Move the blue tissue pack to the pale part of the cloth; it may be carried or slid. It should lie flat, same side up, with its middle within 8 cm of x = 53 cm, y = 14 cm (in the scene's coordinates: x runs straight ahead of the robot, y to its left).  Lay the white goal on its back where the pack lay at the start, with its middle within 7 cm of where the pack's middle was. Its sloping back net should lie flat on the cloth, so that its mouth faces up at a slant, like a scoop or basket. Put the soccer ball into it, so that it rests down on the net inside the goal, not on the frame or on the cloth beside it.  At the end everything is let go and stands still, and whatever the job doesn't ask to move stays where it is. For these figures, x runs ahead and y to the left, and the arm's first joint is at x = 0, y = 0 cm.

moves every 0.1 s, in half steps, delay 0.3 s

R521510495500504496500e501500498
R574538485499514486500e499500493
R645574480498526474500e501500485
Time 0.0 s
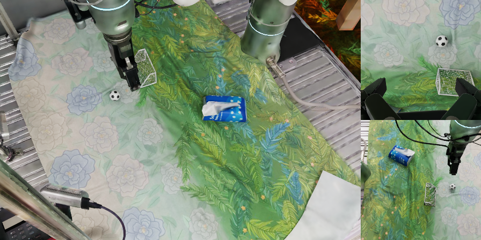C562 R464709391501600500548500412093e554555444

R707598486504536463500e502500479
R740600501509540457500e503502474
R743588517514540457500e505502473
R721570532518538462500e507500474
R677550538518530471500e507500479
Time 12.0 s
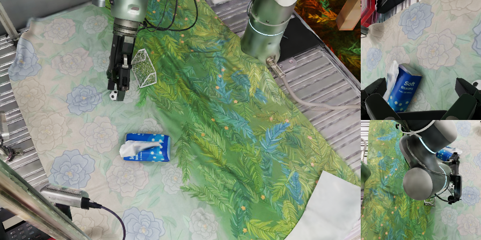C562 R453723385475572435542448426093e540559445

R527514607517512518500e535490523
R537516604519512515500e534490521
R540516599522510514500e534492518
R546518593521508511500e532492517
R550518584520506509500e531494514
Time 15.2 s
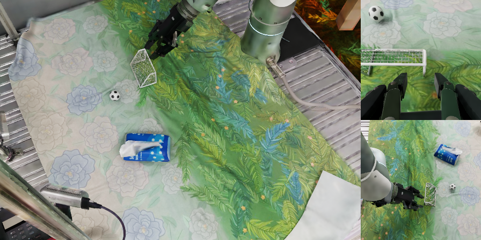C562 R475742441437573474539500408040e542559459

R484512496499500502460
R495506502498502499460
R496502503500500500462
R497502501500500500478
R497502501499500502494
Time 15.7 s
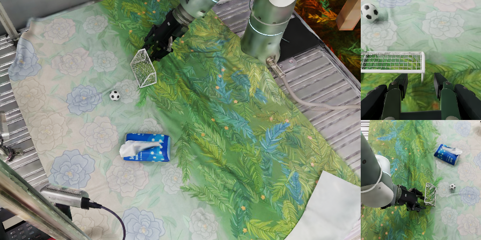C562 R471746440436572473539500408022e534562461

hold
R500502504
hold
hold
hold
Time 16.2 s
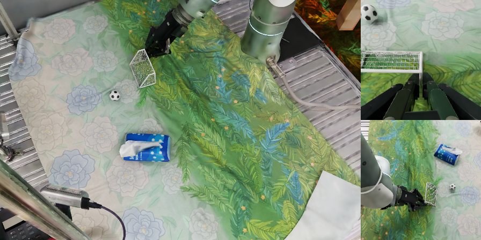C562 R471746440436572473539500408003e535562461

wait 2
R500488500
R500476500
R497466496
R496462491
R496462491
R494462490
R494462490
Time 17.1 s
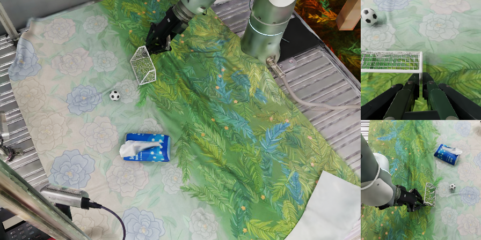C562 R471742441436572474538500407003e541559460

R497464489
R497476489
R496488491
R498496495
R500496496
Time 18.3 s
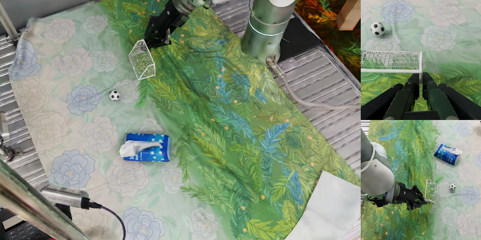C562 R471734440436572473539500408003e552556459

R497500496498500499498e498500499
R496500491495500497498e494502499
R492500485492500498498e491502500
R488500480489500499498e487504500
R488502476484500496498e482504500
R487504473482500495498e479506500
R487502468482500495498e477506501
R490504463480502491498e477506501
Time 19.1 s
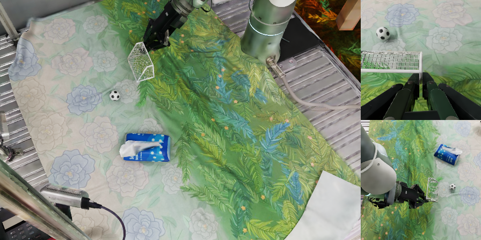C562 R470734435438571467538490408003e550557459

R493504458476500489498e475508500
R494504452475498487498e472508501
R499504452474500484498e470510500
R501502444473498483498e470510500
R508506443473498479498e466512500
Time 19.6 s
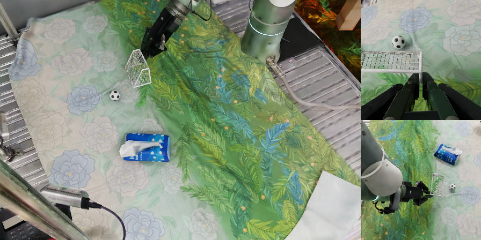C562 R469735426444568453534468412003e545558459

R513506441472498476498e464514499
R520506438471496473498e464514499
R528506440473496470498e463516501
R532506440473496465498e463516501
R539504439474496463498e463516501
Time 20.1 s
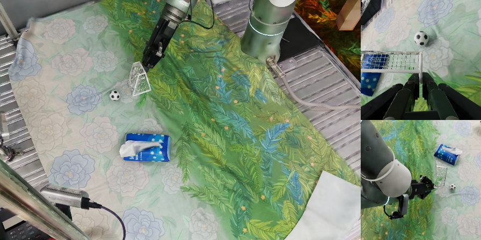C562 R473736411458564435524439424003e538561459

R544504447478496461498e463518501
R552504449480494457498e463518501
R556502451481494456498e462520500
R559500457483494455498e462522500
R565500464487492452498e463522501
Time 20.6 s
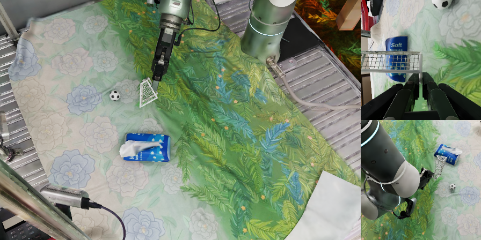C562 R485736396482559421499420441003e529564459

R569498469490492451498e463522501
R569496473492492451498e463522501
R571496481495492450498e464524499
R570494488499490452498e466524500
R571494495501490451498e468522501
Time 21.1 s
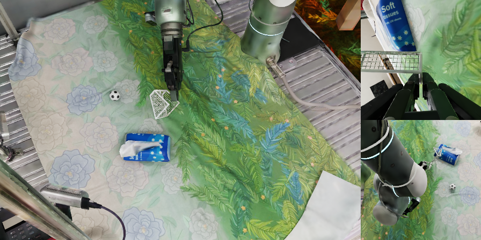C562 R504736388512551415464422449003e522569459

R566492499504490454498e468522501
R563492504506490455498e470522500
R561488510507488456498e472522501
R559490513510488460498e475520500
R551490516511490463498e478518499
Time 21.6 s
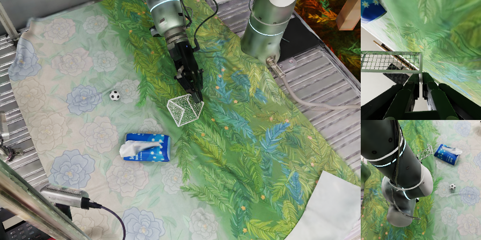C562 R523733387540541418437447443003e515574458

R550488517512490465498e478518499
R543490521513490468498e479518500
R538490518511490472498e481516501
R534492518511490476498e481516501
R527492517511492479498e486514501
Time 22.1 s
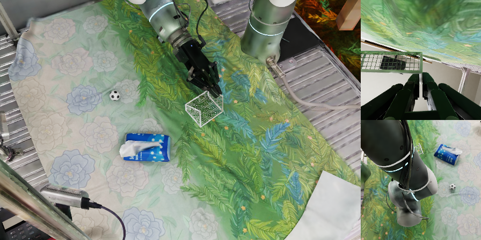C562 R537730392560533427430478432003e510578458

R521492516509494482498e488512501
R516494513505494487498e488510501
R510498510505496491498e490510502
R503500506503498495498e495506502
Re497504501
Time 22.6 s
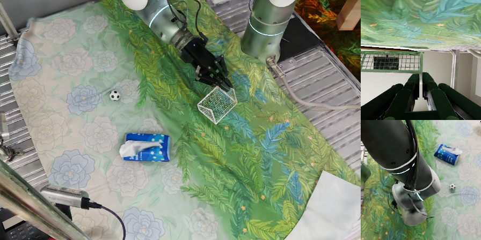C562 R545727396570527434432497426003e507580458

hold
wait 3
R499512502
R499524502
R500532500
R500532500
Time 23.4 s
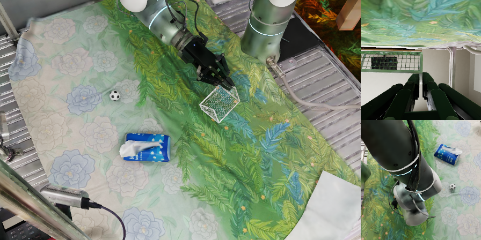C562 R545728397572526435433500426003e505582458

R500532500
R500532500
R500534500
R500534500
R500520500
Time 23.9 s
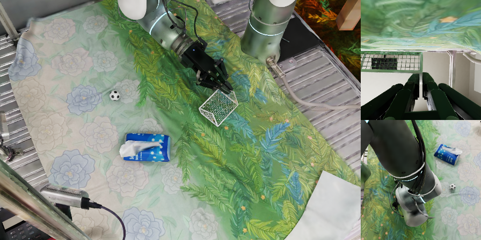C562 R545735397572526435433500426003e500588458

R500508500500500500530
R498502499500500500530
R498502499500500500528
R498502499500500500516
hold
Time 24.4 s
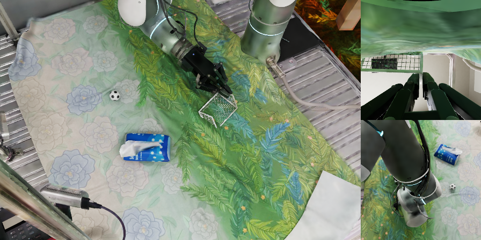C562 R545739397572526435433500426016e496592458

hold
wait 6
R498488504
R494478506
R490472510
R490472510
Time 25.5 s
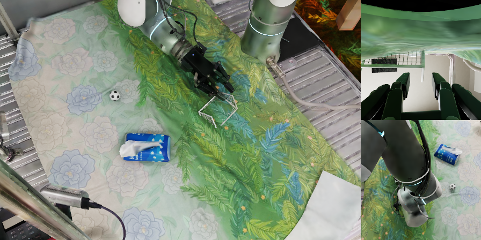C562 R545739397572525435433500426032e497591458

R490472510
R492472511
R492472511502500501528
R492470511502500501528
R492470511499500502526
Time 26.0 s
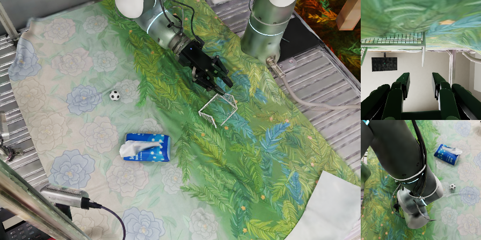C562 R543732399572525435433500426032e501586459

R492472511499500502513
R492472511
R493472510
R492472511
R492472511
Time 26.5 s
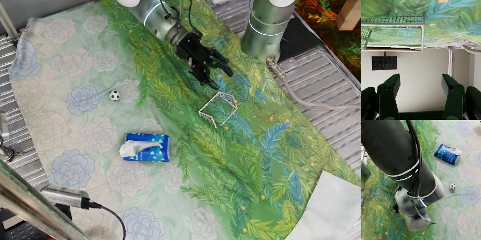C562 R541725401572526435433500426060e507581460

R490472510
R490472510
R492484507
R495496504
hold
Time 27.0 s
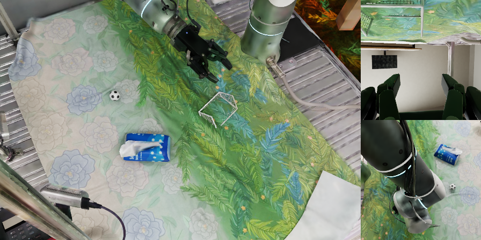C562 R539718403572525435433500426060e511577461

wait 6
R490512510502494505500e498502492
R455546533503474524500e487506470
R394586554501448548500e477512438
R320606556500426568500e471518410
R253600533497410578500e475522387
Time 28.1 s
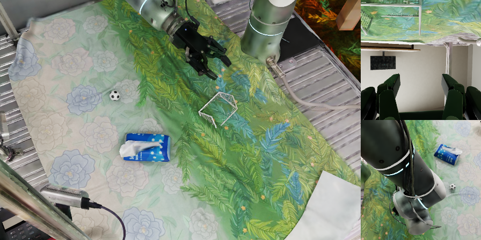C562 R537721408575531441439496421060e512576457

R205572487493400580500e484524373
R185534431492398578500e494524372
R309506429494440545500e501514421
R338486409494448537500e506514430
R334480420496442537500e507516431
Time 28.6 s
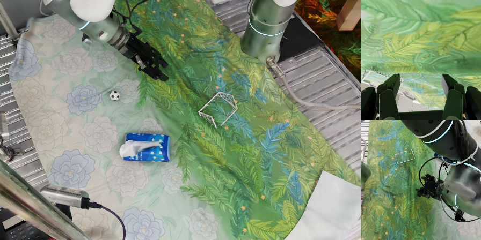C562 R478742417562578499525479405060e508580436

R360474405496454532500e509514441
R438484437497480514500e504506471
R488498484
R501504503
hold
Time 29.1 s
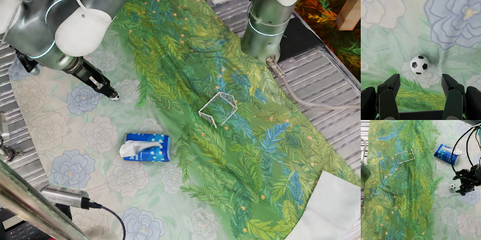C562 R446737398537592515562487422060e509583421

hold
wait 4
R504512500
R510522503
R515530506
R519530508
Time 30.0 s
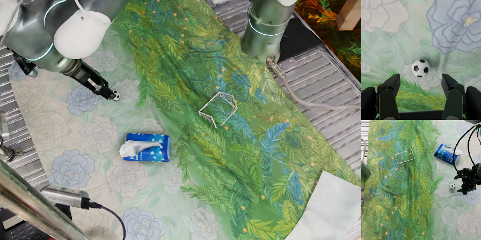C562 R446738398538591515562487422060e509584420

R517526507
R516524504
R514522503
R514520503
R512518502
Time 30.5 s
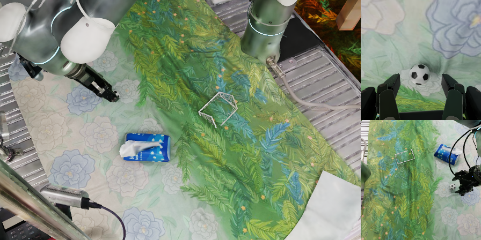C562 R448744400538591515561487422060e508585420

R511514501
R508508502500500500460
R504504500500500500460
R503502499500500500460
R501500498500500500460
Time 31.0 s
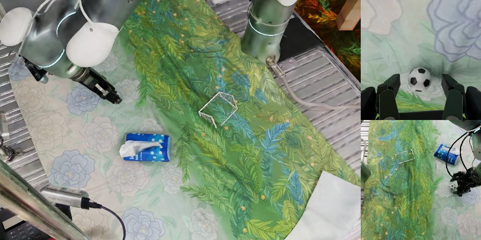C562 R450748400538591515561487422059e507585419

R501500498500500500466
R501500498500500500466
R501500498500500500466
hold
hold
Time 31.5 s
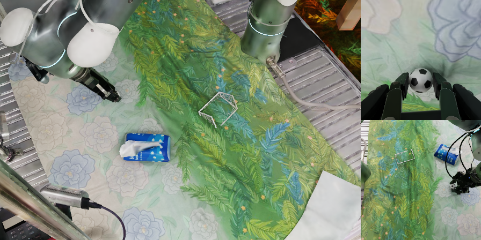C562 R450748400538591515561487422035e507585419

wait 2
R500488500
R500476500
R498468499
R496466498
R496476498
R496488498
R498494499
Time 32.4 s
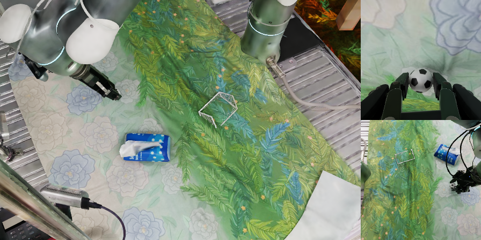C562 R451743401538591515561487422035e509584420

hold
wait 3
R510496490e509494496
R545488463504498502490e533478486
R597478429507496504490e565458476
R651470404506492506490e597440472
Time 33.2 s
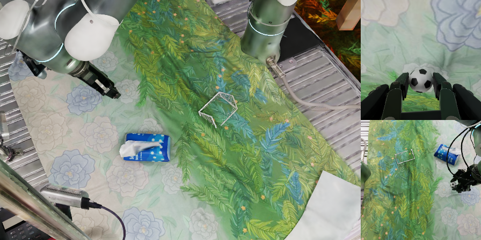C562 R451741400538591515561487422035e513580420

R697468403508492506490e620428480
R727468428511490506490e631428497
R738474462511490506490e632432516
R730480494510490507490e625438537
R706488526510490507490e609450551
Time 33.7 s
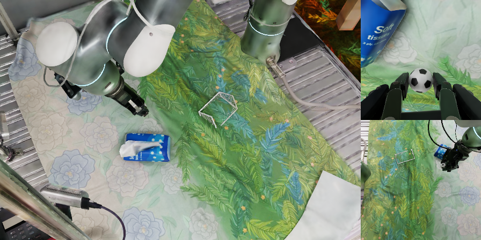C562 R485735379532593521561497421035e532569417

R671494546508492506490e585462557
R627498550506494506490e559474552
R576500541505496503490e535484537
R533502522e515494515
R508502506
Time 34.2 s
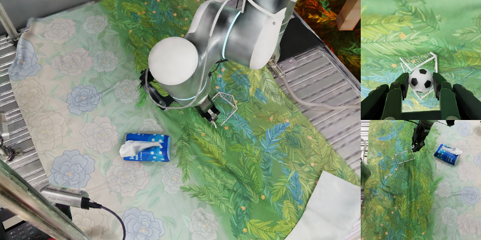C562 R530731380524593528564507423035e555558425

hold
hold
hold
R503512504
R505522507
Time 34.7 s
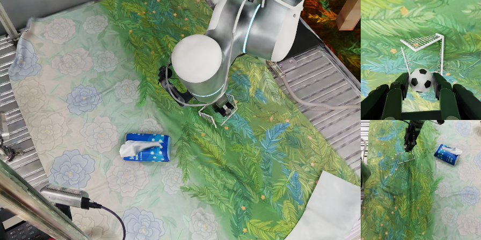C562 R534732383523593530565508424035e558557427

R509530516
R511532517
R511532517
R510524515
R510524515
R510528512
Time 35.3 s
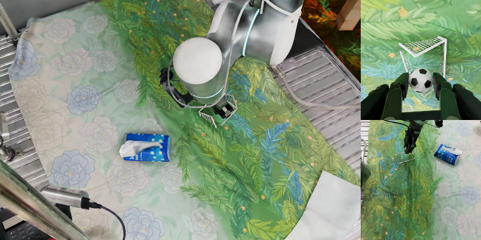C562 R535737384523593528564507424035e557558424

R512530516
R513532518
R511532517
R509524516
R508512511501498498518
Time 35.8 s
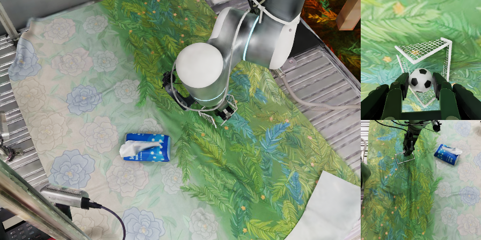C562 R536744386523593528564507424035e555559420

R504506505500498500518
R504502502500500500518
R503502504501500498511
R503502504
hold
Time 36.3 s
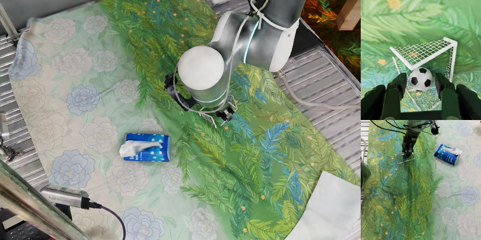C562 R537746387523593529565507424053e555561417

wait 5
R497488496
R495476493
R488470484
R484470483
R486470484
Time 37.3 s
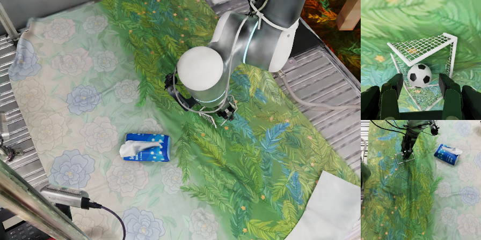C562 R538745388525592530565507424053e555560418

R488468484
R486468484
R486470484
R486470484498500504540
R487468486499500502540
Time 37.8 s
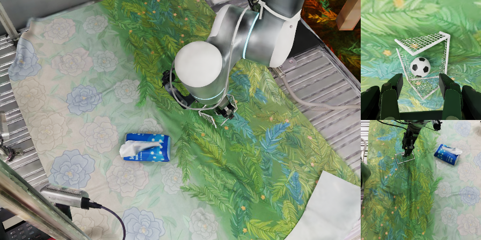C562 R536738386525592530565507425053e556558423

R490468485497500501539
R486470484497500501526
R485468485499500502513
R487476486
R492488489
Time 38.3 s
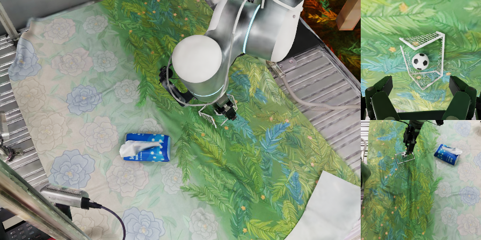C562 R535731384524592530565507425092e558557428

R496496495
hold
hold
hold
hold
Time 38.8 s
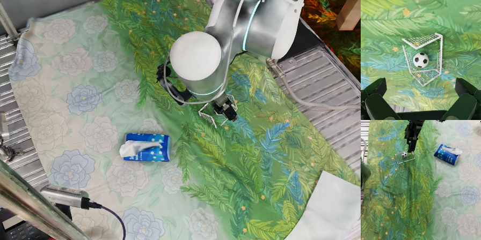C562 R533728382524593530565507425093e559556430

hold
hold
hold
hold
hold
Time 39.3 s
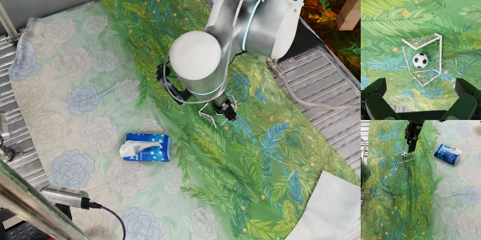C562 R533728382523593529565508424093e559556430

hold
hold
hold
hold
hold
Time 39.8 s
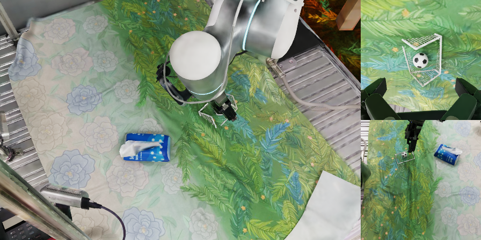C562 R533728382523593529565508424093e559556430

done
